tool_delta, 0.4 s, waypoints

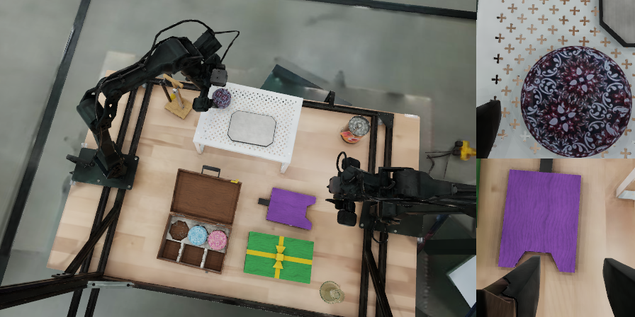R 268 929 156, -46 89 8, 17 0 99, 34. L -65 942 478, 44 89 -8, -20 1 -98, 79. Camera 1147, 0 96 27, 100 0 0

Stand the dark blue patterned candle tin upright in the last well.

R500500500500500500501 L502501512500500500500
